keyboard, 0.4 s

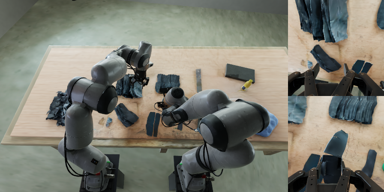R 143 1056 569, -7 96 28, 99 4 12, 50. L -61 980 690, -19 95 -26, 98 18 -4, 66. Camera 1178, -1 85 53, 100 1 0

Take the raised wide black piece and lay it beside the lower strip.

R> d48 f20 s19 k4 e11 l1 x40 L> a59 f3 w4 i3 j1
